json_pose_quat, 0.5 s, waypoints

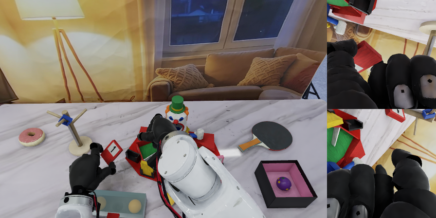R 470 51 221, 26 83 -49, -74 50 45, 24, tips -55 -112 190, -44 -145 199, -50 -116 104, -25 -109 113, -14 -106 107. L 446 181 133, 74 -50 -46, 66 68 33, 40, tips -27 110 212, -12 152 212, -23 116 122, -2 109 119, 11 106 111. Camera 82 -8 695, 72 1 -69, 0 -100 -1
{"right": {"position": [0.470, 0.051, 0.221], "rotation": [0.311, -0.303, 0.809, 0.396], "gripper": 0.024, "thumb": [-0.055, -0.112, 0.190], "index": [-0.044, -0.145, 0.199], "middle": [-0.050, -0.116, 0.104], "ring": [-0.025, -0.109, 0.113], "little": [-0.014, -0.106, 0.107]}, "left": {"position": [0.446, 0.181, 0.133], "rotation": [0.517, 0.398, 0.755, -0.057], "gripper": 0.040, "thumb": [-0.027, 0.110, 0.212], "index": [-0.012, 0.152, 0.212], "middle": [-0.023, 0.116, 0.122], "ring": [-0.002, 0.109, 0.119], "little": [0.011, 0.106, 0.111]}}

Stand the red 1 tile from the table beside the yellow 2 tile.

{"right": {"position": [0.469, 0.051, 0.220], "rotation": [0.309, -0.301, 0.808, 0.401], "gripper": 0.028, "thumb": [-0.054, -0.113, 0.190], "index": [-0.043, -0.145, 0.199]}, "left": {"position": [0.455, 0.120, 0.149], "rotation": [0.585, 0.425, 0.687, -0.068], "gripper": 0.031}}
